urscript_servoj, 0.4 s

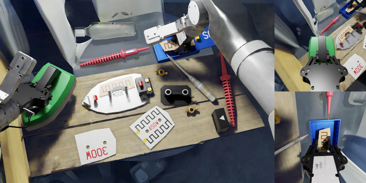R joints 76 8 -118 -19 35 0 57, 612 -169 41, 16 19 -97, 98 5 17, 30. L joints -67 70 81 -101 -71 34 -13, 502 230 191, 54 -46 -71, -65 -76 0, 22. Camera 124 68 1119, 32 -7 -95, -22 -97 0
servoj([1.3329, 0.1382, -2.0585, -0.3341, 0.6127, 0.0034, 0.9916]) # right
rq_move(145) # right
servoj([-1.1709, 1.2155, 1.4135, -1.7642, -1.2418, 0.5926, -0.2294]) # left
rq_move(175) # left

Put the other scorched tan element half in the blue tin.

servoj([1.2964, 0.1048, -2.0125, -0.2601, 0.5726, -0.0247, 1.0046]) # right
rq_move(166) # right
rq_move(255) # left
